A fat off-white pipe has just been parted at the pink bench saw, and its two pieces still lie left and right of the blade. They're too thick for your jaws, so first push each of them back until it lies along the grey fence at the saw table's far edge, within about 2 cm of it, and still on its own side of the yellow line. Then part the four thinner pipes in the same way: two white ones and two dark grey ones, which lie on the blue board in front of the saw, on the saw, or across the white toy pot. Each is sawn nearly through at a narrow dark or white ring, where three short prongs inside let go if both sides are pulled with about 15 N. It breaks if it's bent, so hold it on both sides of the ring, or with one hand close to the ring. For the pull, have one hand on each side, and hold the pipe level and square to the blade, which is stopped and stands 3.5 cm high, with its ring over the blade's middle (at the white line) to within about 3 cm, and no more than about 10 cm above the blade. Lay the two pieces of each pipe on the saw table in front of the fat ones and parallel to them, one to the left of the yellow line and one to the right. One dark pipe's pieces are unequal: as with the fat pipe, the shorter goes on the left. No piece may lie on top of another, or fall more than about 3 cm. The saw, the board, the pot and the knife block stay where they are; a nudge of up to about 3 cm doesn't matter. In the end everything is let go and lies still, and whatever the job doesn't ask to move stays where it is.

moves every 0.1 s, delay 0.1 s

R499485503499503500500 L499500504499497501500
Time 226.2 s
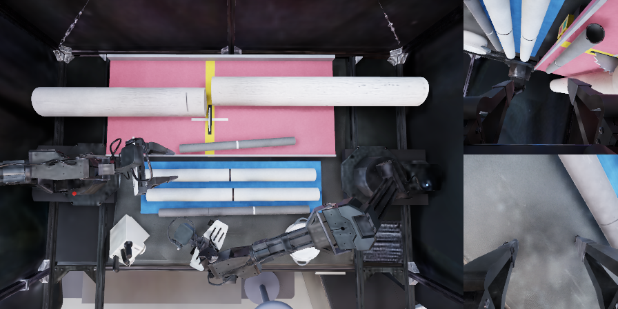C585 R480713205476596514553500585064 L462676260588547506483520596064

R498470507499505501500 L499499509497494503500
R497448512498509501500 L494507516495490507500
R496427518497513502500 L493509521494487510500
R504425532497516502500 L491508525492484512500
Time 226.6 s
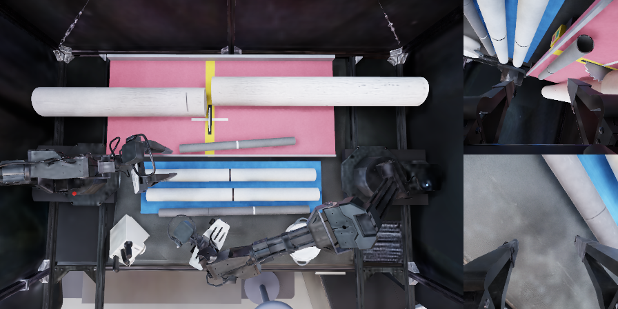C585 R482707207481597516558498581064 L460679263584553510474524594064

R514432544498517501500 L489508525492482513500
R522452557498516501500 L489502522493483510500
R528470564498514501500 L488498519495486509500
R530483567498512501500 L489496517495488508500
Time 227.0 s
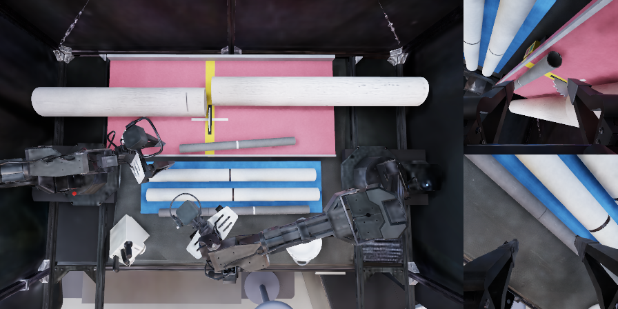C585 R488689223485597518571498570064 L455683270572567519452528583064

R530488568498512501500 L490494516495488507500
R531491567498511501500 L490495515495488507500
R532492566498510501500 L490495513495488507500
R534493566499511501500 L489495514494487507500
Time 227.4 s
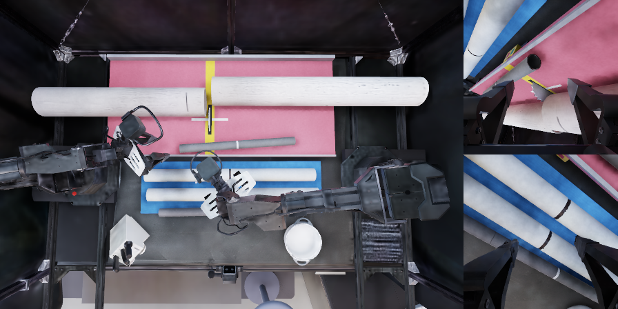C585 R499687246489598518581498559064 L450684274561576524437528573064

R537495564499512501500 L487496514494487508500
R543496559499513501500 L484497514493484510500
R548496554498514501500 L482497514492483511500
R556497546498515500500 L478498513491481512500
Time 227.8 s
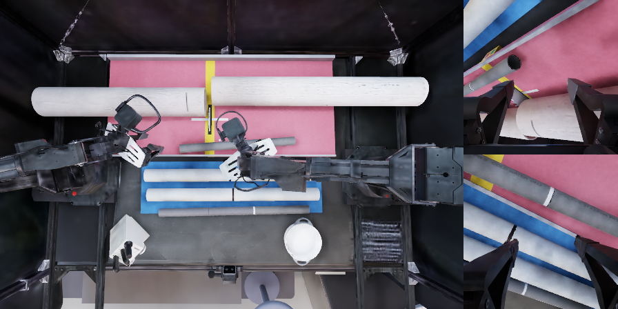C585 R513686268492598518589499546064 L444684278547584526423525558064

R560497542498516500500 L475497512491480512500
R564500535498517500500 L474498510491479512500
R566501530498518500500 L473499508491479512500
R569503523497518500500 L472500506491478513500
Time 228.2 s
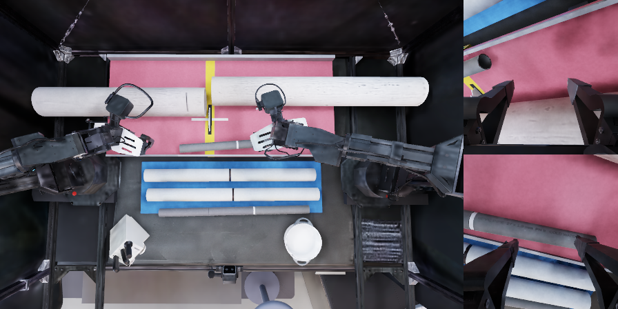C585 R535686283496599516596499528064 L434685281527593524408518535064

R571506518497519500500 L471501505491478513500
R567510520498518500500 L473505510491480512500
R561514522498516499500 L475508515492481511500
R539516526498510499500 L483510523495487507500
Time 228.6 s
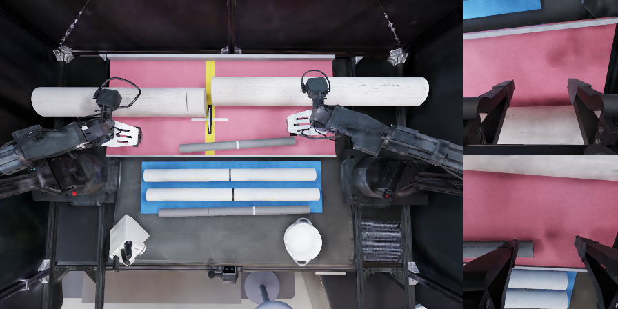C585 R559687291499599514600500507064 L424688283507598517401506509064

R518516530499505500500 L492511527498493504500
R504512518 L499505520
R501509508 L501501511
R499506502 L502497506
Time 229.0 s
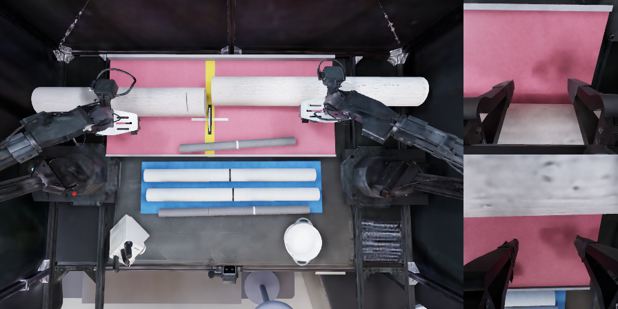C585 R566690298499599514600501500064 L420692289500599513400500498064

R500505501 L502496504
R499504501 L502496504
R500504501 L502497504
R500503501 L501498503
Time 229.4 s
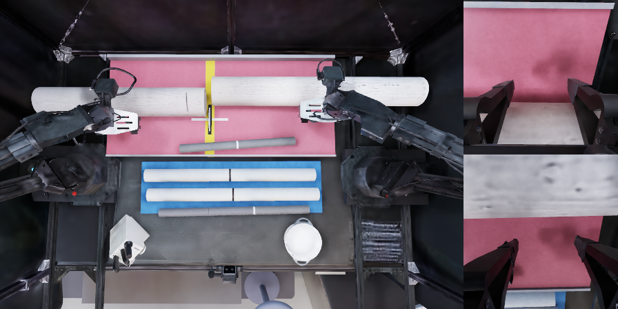C585 R566691299500599514600500500064 L420691290500599514400501499064

L501498502
hold
hold
hold
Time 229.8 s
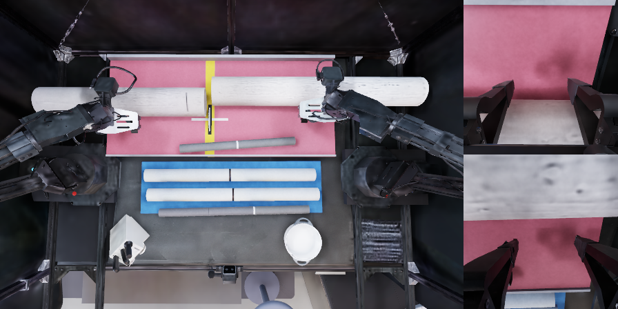C585 R566692299500599513600500500064 L420691290500599514400501499064

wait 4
R499500511 L500500511
R499500521 L501499522
R501500529 L500499534500500499500
R502499531 L498500539
R504499532 L497501545
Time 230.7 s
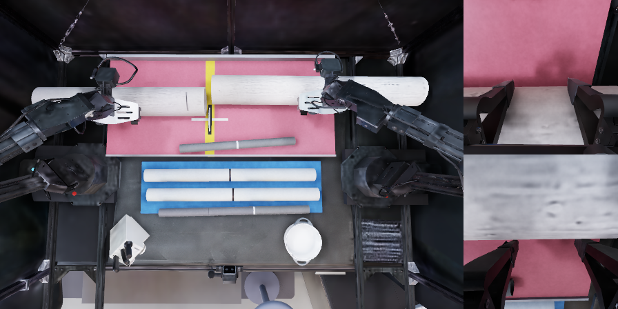C585 R566692305500599513600500502064 L420691298500599514400500501064

R506499533 L496500551
R507499534 L497499551
R506500533 L497499550
R504499530 L499498541
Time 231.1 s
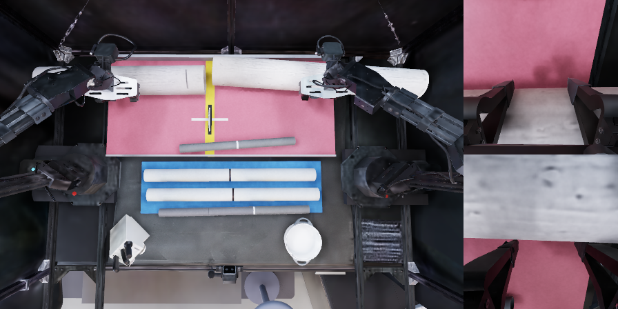C585 R568692317500599513600500501064 L418691315500599513400500500064

R502499529 L500498533
R501499519 L501498519
R501498510 L502498509
R501498506 L502498504
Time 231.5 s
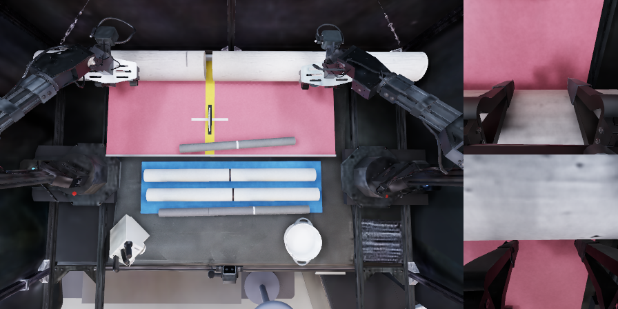C585 R568692324500599512600499502064 L418692325500599513400500500064

R502498506 L501497504
R502498506 L501496504
R502498506 L501497503
R502498506 L501497503
R502498506 L501497504
R502498506 L501497504
R502498506 L501497503
R502498506 L501497503
R503492495 L500492492
R503487484 L500486481
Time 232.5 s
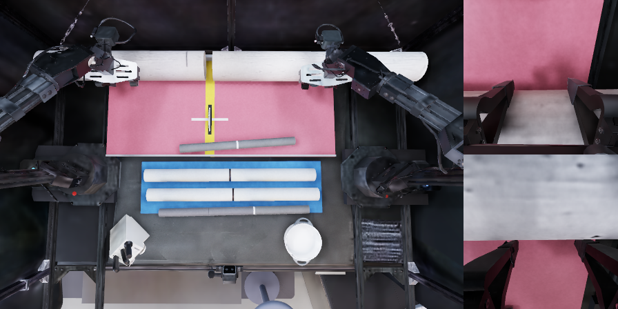C585 R568692324500599512600499502064 L418691325500599513400500500064

R499479463501497500491 L504480460501504499491
R493476445501491501491 L510479443500510500491
R482483437502478502495 L523488434500523500495
R477493437502468502500 L533497434501533499500
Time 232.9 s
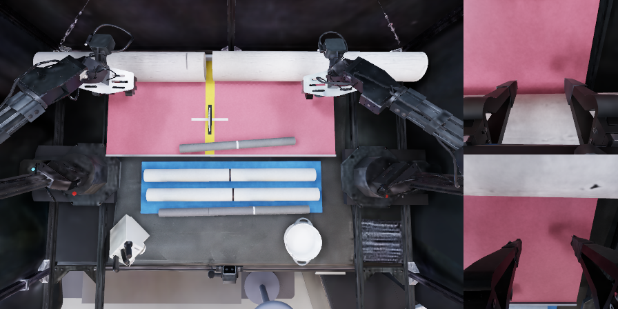C585 R567686312499599513600500508056 L421684314503599516400502507056

R473500440502462502500 L538505436501539499500
R473504441502460502500 L540508437501541499500
R472505442502459502500 L540510438500542500500
R472505443502459503500 L540512439500542500500
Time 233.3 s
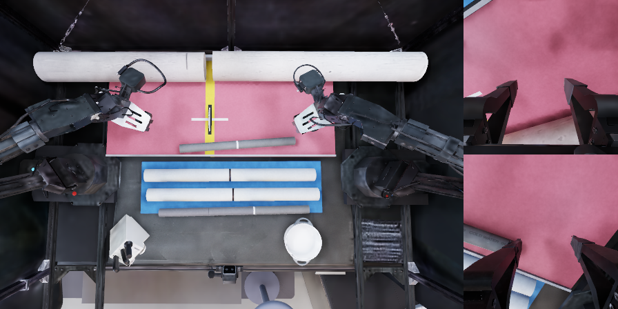C585 R557685292490599514585501552056 L436683293513598516414503551056

R472507442501459502500 L542510440501542500500
R473509443501459501500 L544507441502541498500
R471507443502459502500 L545504441502541497500
R467504443502459503500 L545504441502541497500
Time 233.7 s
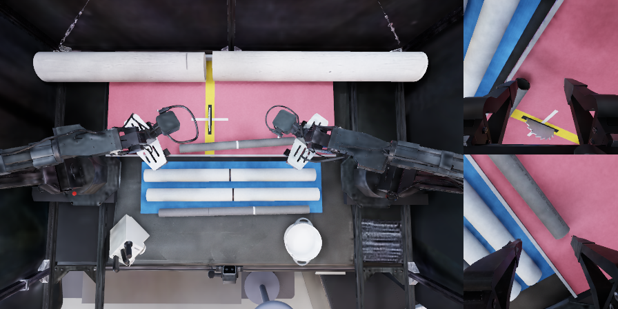C585 R546687274481598509548501588056 L452686273521597510450502587056

R472515447502463503500 L540514445502538498500
R478525451501466502500 L536523449502535498500
R486530468500479501500 L521530467501522499500
R494531483500490501500 L509531481500511500500
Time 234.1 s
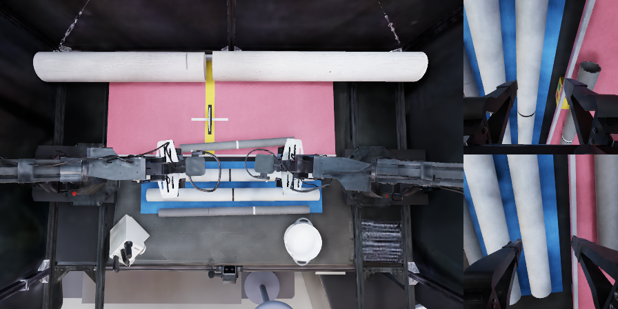C585 R536693257476597502505500600056 L466691256527596502493500600056

R500520494 L500521492499504501500
R502510496 L495512495
R503504496 L493506497
R504504496 L493505497
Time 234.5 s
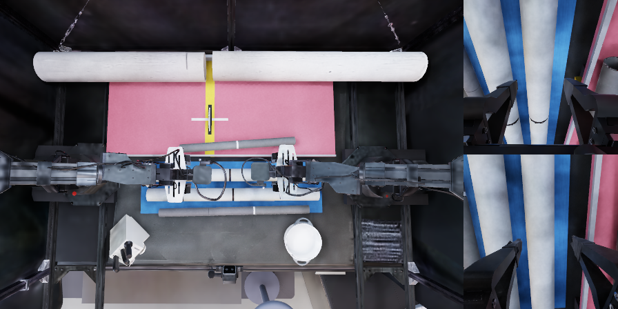C585 R535698255474597501500500600056 L469697253528596500498500600056

R504503496 L492505497
R505503496 L493504497
R503502497 L495503497
R502500498 L497502498
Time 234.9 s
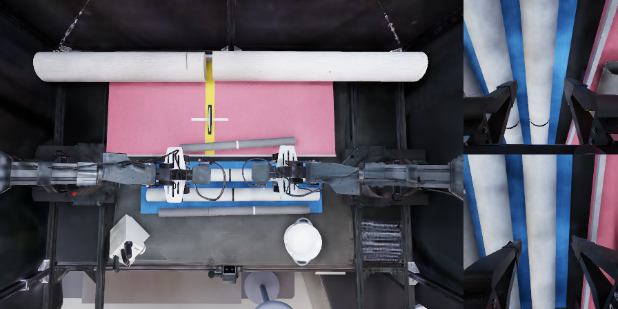C585 R535699254475597500500500600056 L468698253527596500498500600056

L498501498
L499500498
hold
hold
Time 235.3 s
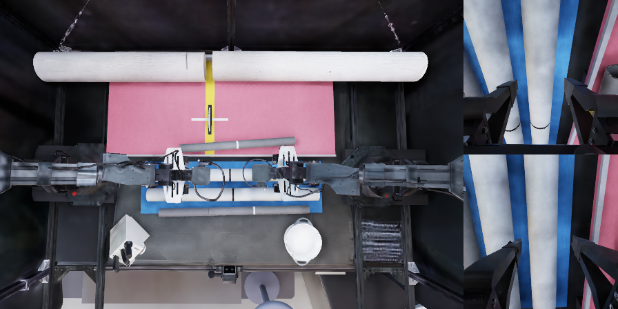C585 R536699254476597500499500600056 L467698253526597500499500600056

hold
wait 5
R501514499499500499500 L497514499
R504530498 L496528498500500501500
R504539499 L496538498
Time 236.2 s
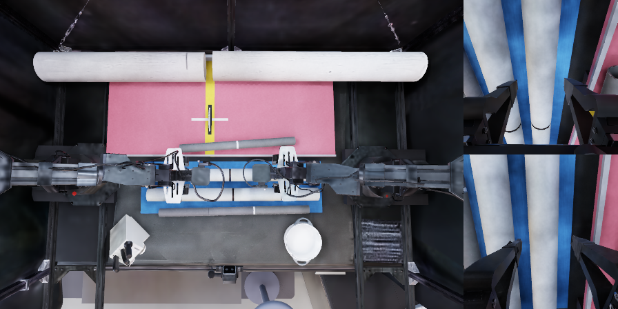C585 R536701254475597500499500600056 L467700252527596500499500600056

R503539499 L496539500
R501525500500500498488 L497526500500499501489
R501514500500500498488 L498513500500499501489
R502507500500500499493 L497506500500499501493
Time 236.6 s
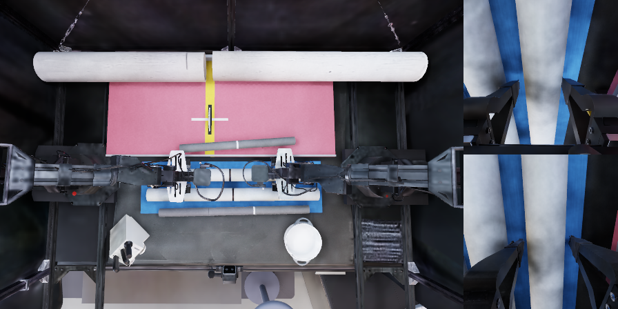C585 R537711253476597499499501600048 L467710252526597500500500600049

R501504500 L497505501
R502504500 L497504500
R501503500 L497504500
R499500500500500500460 L500500500500500500460
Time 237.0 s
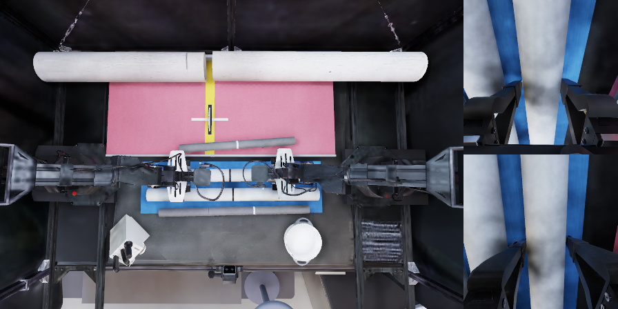C585 R537711253476597499499501600044 L466711252526597500499500600045

R496496501500500501460 L504496501500500499460
R494481501501500502461 L506481501500500498460
R493468501501500502461 L507468501500500497460
R492447502500500503461 L508448502500500497460
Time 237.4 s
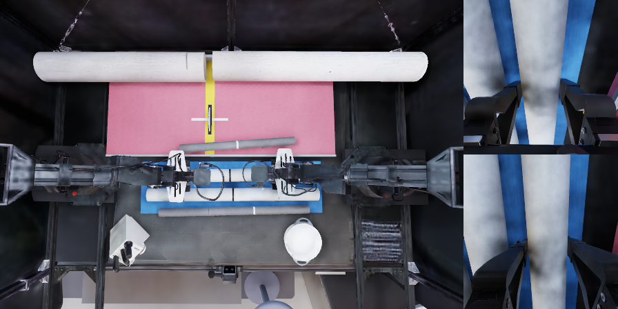C585 R537710253476597499499500600039 L466709252525597500499500600042

R493435503500500503490 L507435502
R489432514 L503431514500500497490
R485434527501501503490 L498434527501500497490
R479455547 L489456547
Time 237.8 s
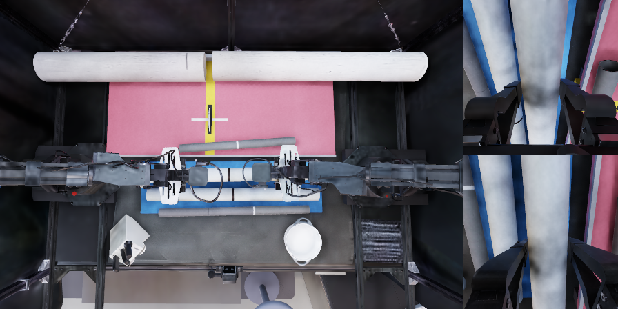C585 R536691255477597499499501600039 L465690254525597499499501600042

R475474559500501502490 L483475559500500498490
R472486567 L481486566
R470491567 L481490567
R471492564 L483492565
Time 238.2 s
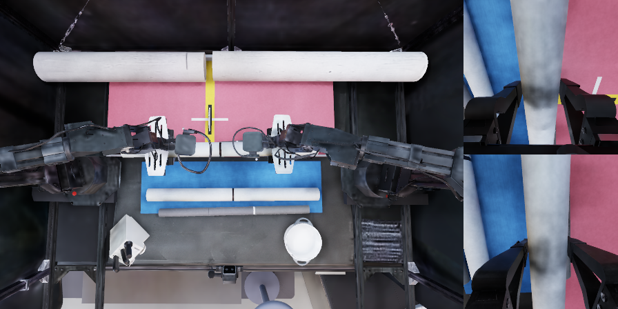C585 R529684275477597500499500600039 L458682274525597500500500600042

R472492563 L485493565
R478492551 L489493553
R482490540 L491493542
R488491522 L497493524
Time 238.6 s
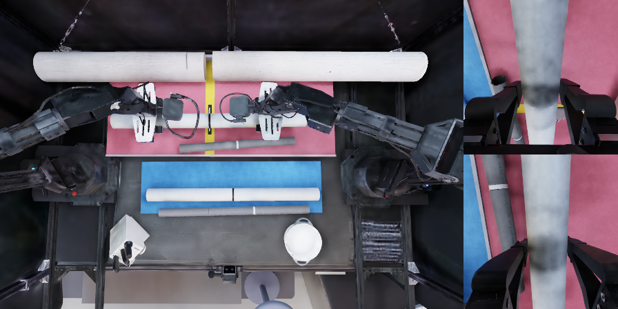C585 R521684295477597499499501600039 L451682294524597499500501600042

R492491511 L502493514
R495492505 L504494507
R495492503 L505494506
R496492503 L505494506
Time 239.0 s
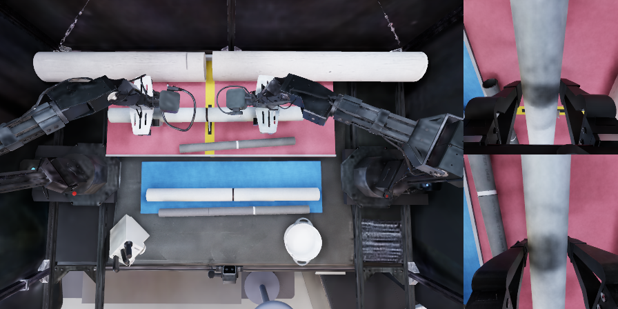C585 R520684298477597499499501600039 L449682297525597499500501600042

R495492503 L505494506
R495492503 L504494505
R495494500 L504496502
R496495499 L504497500
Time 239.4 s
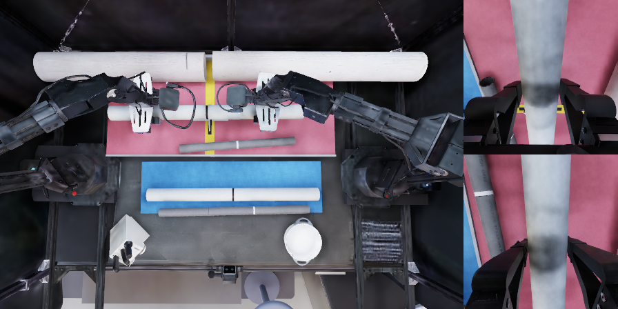C585 R520683299477597499500501600039 L449681299525597500499500600042

R496496498 L503498500
R496497498 L504498499
R496496498 L503498500
R496497498 L504498499
R496496498 L503498500
R496497498 L504498499
R502498500500501500490 L498500501500499500490
R508499501500501499490 L492502502500498501490
R513499501 L487502502
R518499501500502499490 L482502503
R523500502 L476502503
R529502503500501497490 L471504503500498503490
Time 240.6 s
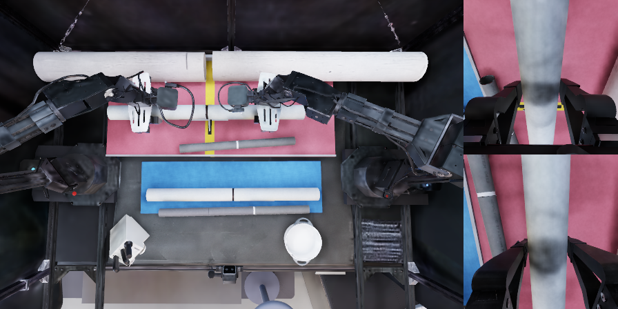C585 R520682299474597499501501600039 L449680298527596500500500600042

R534502503501500497490 L465504502500498503490
R540504503500499497490 L459506502500498503490
R532507523 L469509521499498503490
R515507538 L490509534
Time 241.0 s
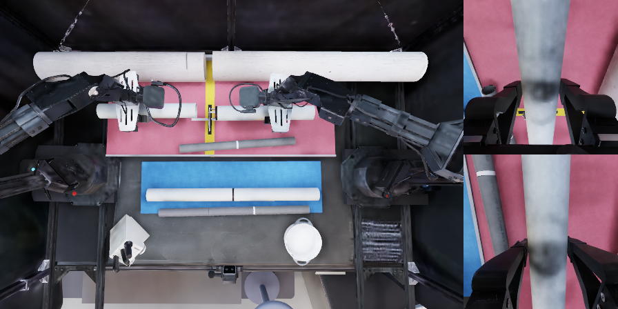C585 R528681299475597499499501600039 L441680300528596502499499600042

R509523544 L497525540
R508538544 L499537541
R508544525 L497543522
R509544509499501498490 L494542505499499502490
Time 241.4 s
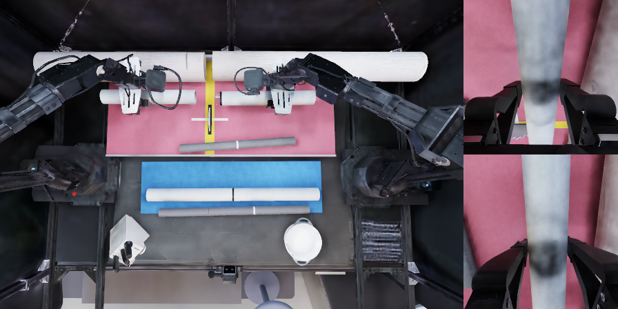C585 R530689313474597499500501600039 L440688313527596501499499600042

R507528501499500498514 L494526498499500502514
R506512501500499498510 L495513498499501501508
R506505500500499499509 L496505498499501501507
R506504500 L496504497
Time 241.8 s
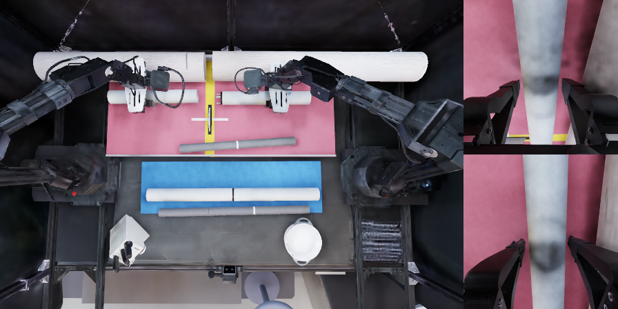C585 R530696315474597500500500600048 L441695316527596502499498600050

R506504499 L494504497
R507504500 L495504496
R508504500 L495504496
R507504500 L495504496
R507504499 L495504497
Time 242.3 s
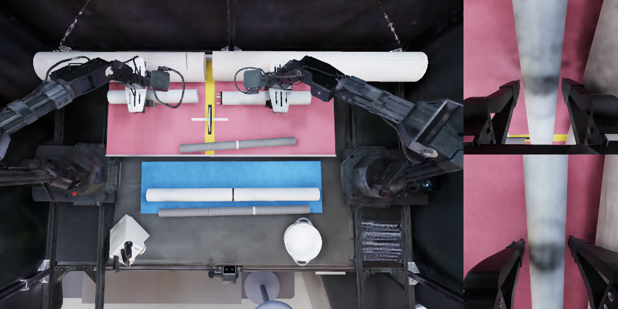C585 R530696315473596500500500600048 L441695316527596502499498600050

R505503500 L495503497
R504502499 L497503497
L498502498
hold
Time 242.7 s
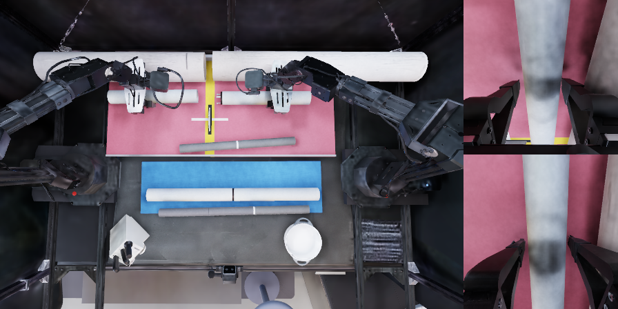C585 R531697315475597499500501600048 L440696315526597501499499600050

hold
R499483501 L501485502
R497468503501500501500 L502470503501500499500
R495451499502501502506 L506453499502500498506
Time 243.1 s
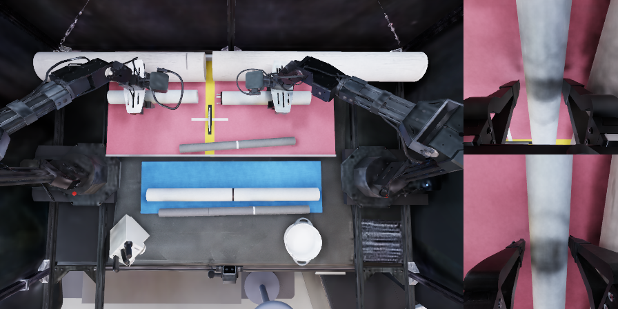C585 R532696314476597498499502600048 L439695314525597500500501600050

R496444493502501502506 L508443495503499498506
R500464467 L516464468
R502487442500499501500 L523486442501501499500
R503502426 L528501427
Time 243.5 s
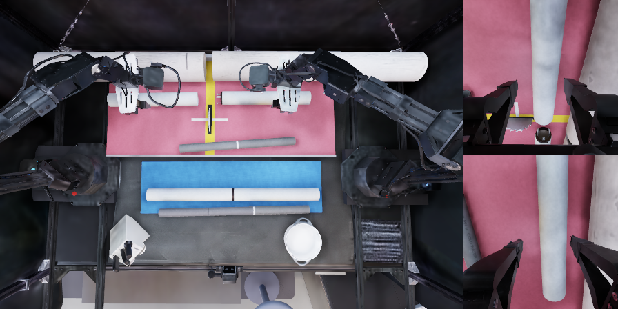C585 R533682309475597500501501600054 L441681308526597501497500600055

R503507424 L527505426
R504507426 L527506427
R504507428 L528506428
R505509427 L530505428
